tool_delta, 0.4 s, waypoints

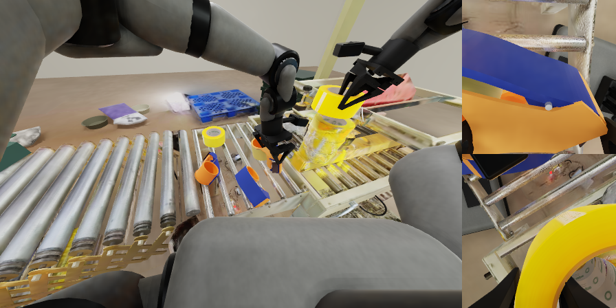R 309 139 356, -33 94 8, 23 0 97, 27. L 141 292 311, 23 97 -3, 32 -11 -94, 83. Base. Camera 452, 2 69 72, 100 -2 0

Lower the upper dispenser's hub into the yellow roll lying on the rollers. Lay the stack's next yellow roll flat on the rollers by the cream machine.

R598502557500498500473 L405450408516523515459 B500500501
